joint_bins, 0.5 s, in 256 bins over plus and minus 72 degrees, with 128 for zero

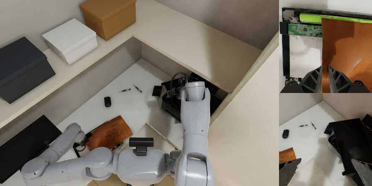R joints -68 96 81 -112 158 52 32, 356 -193 545, 56 10 -82, 15 -99 -2, 82. L joints 29 16 2 -122 -154 26 56, 204 400 80, 0 0 -100, 66 -75 0, 9. Camera -179 7 1339, 56 1 -83, 1 -100 0

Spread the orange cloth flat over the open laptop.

128 128 128 128 128 128 128 254 131 139 135 135 142 139 109 0
